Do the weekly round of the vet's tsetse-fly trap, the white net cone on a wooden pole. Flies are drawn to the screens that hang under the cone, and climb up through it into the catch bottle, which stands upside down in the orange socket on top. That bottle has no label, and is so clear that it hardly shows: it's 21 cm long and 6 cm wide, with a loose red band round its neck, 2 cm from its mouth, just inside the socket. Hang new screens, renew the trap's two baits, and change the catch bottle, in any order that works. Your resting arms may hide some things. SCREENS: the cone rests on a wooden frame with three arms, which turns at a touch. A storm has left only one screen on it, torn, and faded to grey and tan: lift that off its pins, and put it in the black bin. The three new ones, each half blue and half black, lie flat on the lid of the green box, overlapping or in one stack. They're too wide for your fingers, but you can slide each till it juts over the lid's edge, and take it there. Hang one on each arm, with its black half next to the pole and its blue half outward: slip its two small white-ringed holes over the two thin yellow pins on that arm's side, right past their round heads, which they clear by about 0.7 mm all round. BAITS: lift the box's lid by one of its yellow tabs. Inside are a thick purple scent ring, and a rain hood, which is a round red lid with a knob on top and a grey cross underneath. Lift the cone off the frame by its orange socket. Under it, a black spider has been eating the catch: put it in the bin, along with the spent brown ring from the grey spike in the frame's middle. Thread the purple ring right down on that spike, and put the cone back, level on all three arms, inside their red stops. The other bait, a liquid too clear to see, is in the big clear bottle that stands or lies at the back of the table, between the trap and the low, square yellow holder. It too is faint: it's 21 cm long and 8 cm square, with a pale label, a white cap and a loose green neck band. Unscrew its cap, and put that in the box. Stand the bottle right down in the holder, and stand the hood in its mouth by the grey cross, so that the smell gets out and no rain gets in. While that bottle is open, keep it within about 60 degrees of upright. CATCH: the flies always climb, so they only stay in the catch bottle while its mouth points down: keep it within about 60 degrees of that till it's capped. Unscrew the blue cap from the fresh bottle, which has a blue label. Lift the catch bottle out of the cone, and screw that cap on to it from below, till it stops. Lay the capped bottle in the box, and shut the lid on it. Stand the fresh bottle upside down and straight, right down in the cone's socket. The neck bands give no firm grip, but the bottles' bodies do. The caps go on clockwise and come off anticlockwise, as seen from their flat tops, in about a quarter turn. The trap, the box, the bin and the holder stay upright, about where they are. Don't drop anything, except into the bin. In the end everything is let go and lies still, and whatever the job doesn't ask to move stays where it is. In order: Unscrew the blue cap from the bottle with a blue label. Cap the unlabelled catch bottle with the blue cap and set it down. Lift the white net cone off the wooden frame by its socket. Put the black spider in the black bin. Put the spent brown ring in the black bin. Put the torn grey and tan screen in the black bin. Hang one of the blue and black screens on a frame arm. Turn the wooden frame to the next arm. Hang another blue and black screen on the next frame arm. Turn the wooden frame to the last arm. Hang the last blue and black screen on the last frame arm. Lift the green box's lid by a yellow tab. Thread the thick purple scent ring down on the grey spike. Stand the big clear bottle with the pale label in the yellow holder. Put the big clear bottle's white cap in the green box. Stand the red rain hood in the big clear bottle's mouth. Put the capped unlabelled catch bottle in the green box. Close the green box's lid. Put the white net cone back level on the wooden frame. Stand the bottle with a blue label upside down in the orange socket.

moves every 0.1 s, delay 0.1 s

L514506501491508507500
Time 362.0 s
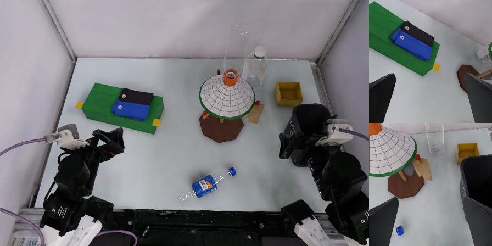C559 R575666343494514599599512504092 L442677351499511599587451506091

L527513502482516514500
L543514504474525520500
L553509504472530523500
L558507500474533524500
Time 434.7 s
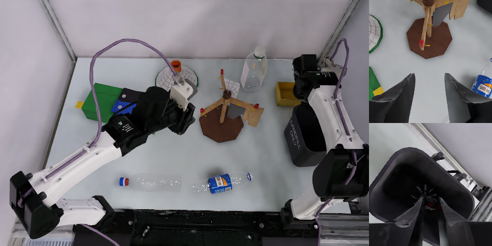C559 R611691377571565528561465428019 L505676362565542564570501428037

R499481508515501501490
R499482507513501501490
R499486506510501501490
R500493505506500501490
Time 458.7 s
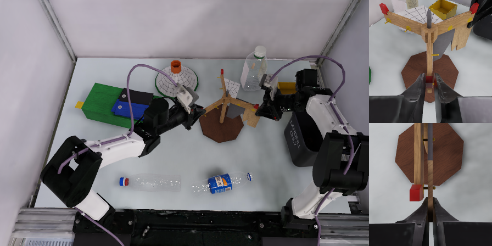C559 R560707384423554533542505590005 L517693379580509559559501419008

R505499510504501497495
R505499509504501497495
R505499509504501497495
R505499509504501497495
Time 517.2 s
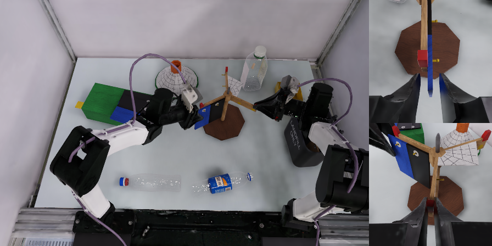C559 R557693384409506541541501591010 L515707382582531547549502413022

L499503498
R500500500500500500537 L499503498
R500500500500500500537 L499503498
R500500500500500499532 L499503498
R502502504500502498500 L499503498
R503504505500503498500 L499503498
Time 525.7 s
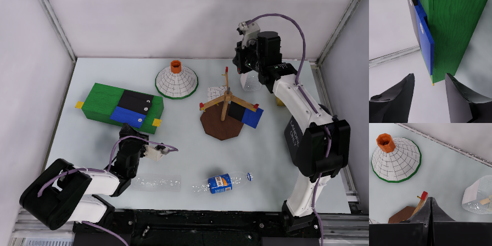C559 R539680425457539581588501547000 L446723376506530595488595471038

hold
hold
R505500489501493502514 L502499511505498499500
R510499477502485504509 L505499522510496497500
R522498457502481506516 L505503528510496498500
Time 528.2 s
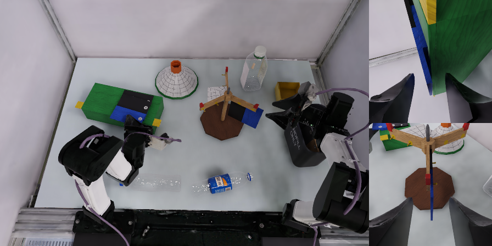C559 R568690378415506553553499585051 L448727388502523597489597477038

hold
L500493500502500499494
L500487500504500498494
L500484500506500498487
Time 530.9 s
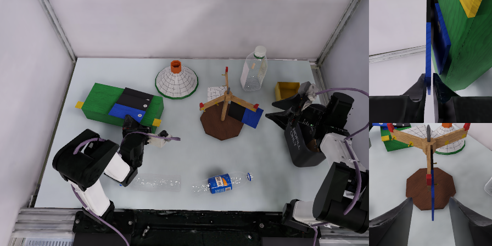C559 R567690378415506553553500585051 L448721388502516599493598484005

R476501520
R478505519
R484508515499503501500
R486509512498502501500
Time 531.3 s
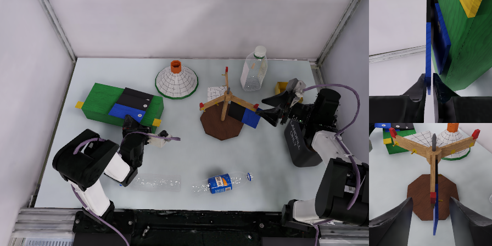C559 R559691381413506550550499587051 L448721388502516599493598484005

R492506510
R498503508
R502500506
R503500505
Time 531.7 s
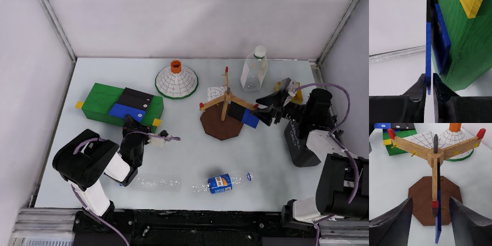C559 R556693383413506549549501587051 L448721388502516599493598484005

R503500504
R502500504
R502501503
R502501503
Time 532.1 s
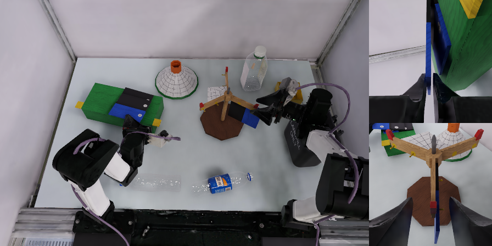C559 R556692383414506550550500586051 L448721388502516599492598484005

R501500502
hold
hold
hold
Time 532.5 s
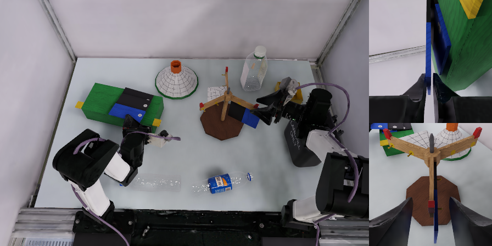C559 R556693384414506551551501586051 L448721388502516599492598484005

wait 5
R500499500501500500460 L498493498496500502496
R501499500501500500460 L497486495491500505496
R501499500501500500460 L498464497496500502496
R500499500500500500486 L500446499503500499496
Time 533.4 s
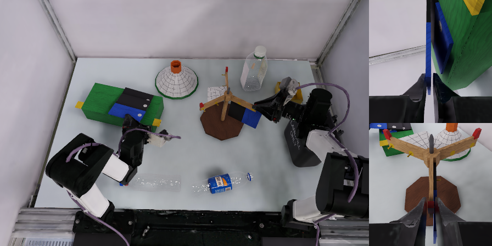C559 R556693384414506551551500586011 L447719387502520598490598480005

R500500500500500500492 L502455503505500497496
R500500500500500500492 L502473503504500498496
R500500500500500500492 L513495489494505488496
L525503475488510476496
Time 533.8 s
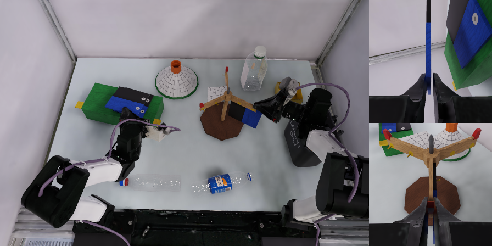C559 R556693384414506551551500586008 L447709387502520598491597480005

L540486462488515462496
L550470455489518453496
L555467452485520451496
L558471451481521452496
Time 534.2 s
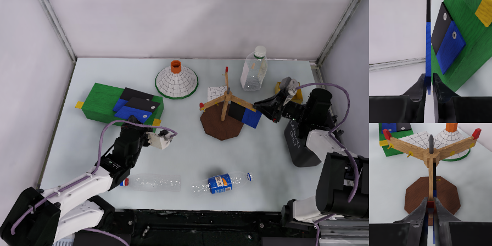C559 R556693384414506551551500586008 L458705376523527593515594469005

L561479452475522455496
L563483452471522457496
L565483458468521458496
L567479463467521458496
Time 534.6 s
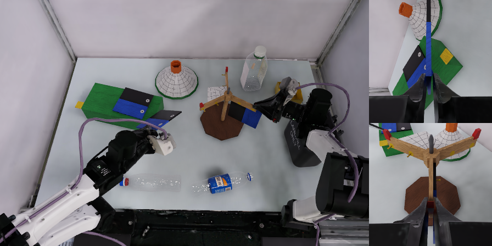C559 R556693384414506551551500586008 L475698361553531579540572444005

L564482477467518458496
L562485488468517459496
L548500507472510463496
L536507525476504467496
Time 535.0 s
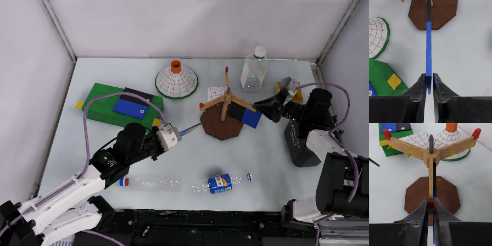C559 R556693384414506551551500586008 L491702354573539556547532417005

L534509532485501475496
L537510530493502481496
L541495526501504486496
L542479529506504487496
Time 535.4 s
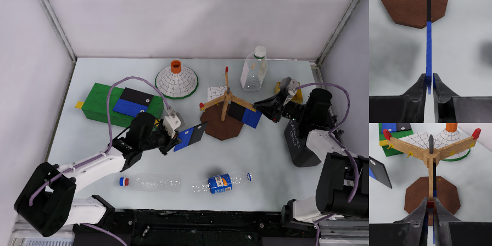C559 R556693384414506551551500586008 L498716361576545547552502415005

L543462534510503487496
L542462534510502488496
L538465532510502489496
L536468530509502490496
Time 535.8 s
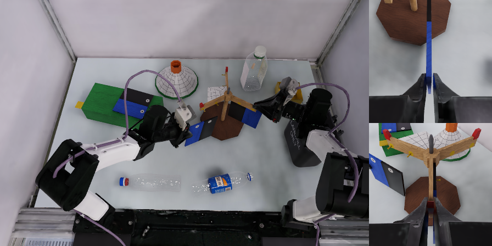C559 R556693384414506551551500586008 L508717368578544544550498414005

L527465528511500491496
R499500498 L520463526513499491496
R497500496 L513464522514498491496
R496500495500497500492 L511464521515497491496
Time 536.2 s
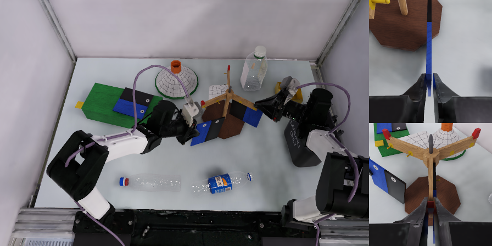C559 R557693385416506554554500584008 L513718370580545540547494412005

R497500495500497500492 L511464521515497491496
R497500495 L511464521515497491496
R497500495 L511465521515497491496
R497500495 L511465521514497491496
R497500496 L510466521514498492496
R497500496 L510466521514498492496
R497500496 L509467520514498492496
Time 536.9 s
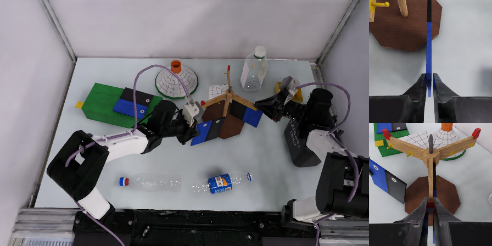C559 R557693385416506554554500584008 L513717370580544540547494412005

R497500496 L508468519513498492496
R497500496 L507471517512498492496
R497500496 L506473516512498492496
R497500496 L506474515511498493496
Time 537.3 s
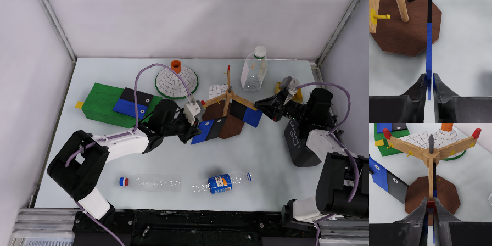C559 R557693385416506553553500585008 L515715371581542541547495412005

R498500497 L504477514510498494496
R498500497 L503482510508499496496
R498500497 L501488507506499497496
R498500497 L500490506505499498496
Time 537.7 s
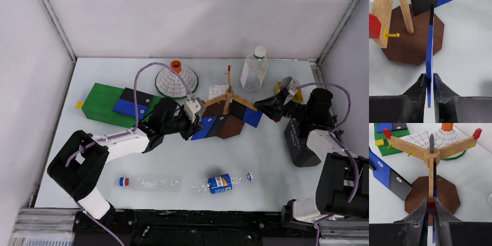C559 R557693385416507553553499585008 L516712373582537544548498412006

R498500497 L499492505504499498496
R498500497 L499494504504499499496
R498500497 L498496503503499499496
R498500497 L498501499
